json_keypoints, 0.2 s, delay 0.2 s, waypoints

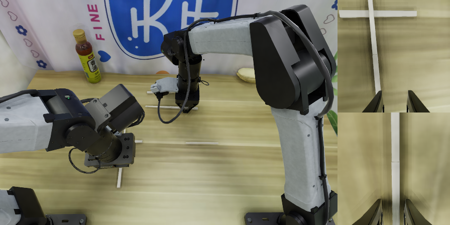R 348 -63 13, -3 -1 -100, 100 -7 -2, 24. L 148 105 58, 18 -17 -97, -1 -99 17, 24. Camera -82 6 555, 60 -2 -80, -1 -100 2
{"right": {"points": [351.2, -61.3, 133.4, 326.3, -61.6, 14.0, 370.0, -64.4, 12.9]}, "left": {"points": [126.4, 125.4, 174.7, 148.0, 83.9, 62.1, 148.4, 127.1, 54.7]}}

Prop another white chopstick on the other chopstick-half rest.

{"right": {"points": [351.4, -65.6, 127.4, 326.0, -65.6, 8.0, 370.2, -68.4, 6.9]}, "left": {"points": [125.9, 126.4, 178.8, 148.9, 83.7, 66.9, 149.4, 126.9, 59.1]}}
